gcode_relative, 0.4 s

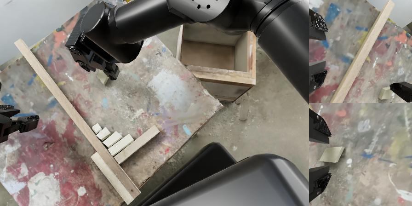R 517 -71 42, 2 1 -100, -87 -49 -2, 44. L 541 179 83, 22 -37 -90, -87 -50 -1, 41. Camera 171 3 877, 19 -16 -97, -64 -77 0

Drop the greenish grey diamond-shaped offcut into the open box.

T1 G91 G1 X0.8 Y-0.3 Z-0.1 A0.0 B0.0 C-0.1 S44.9
T2 G91 G1 X1.0 Y8.3 Z1.3 A0.0 B0.0 C0.0 S41.2
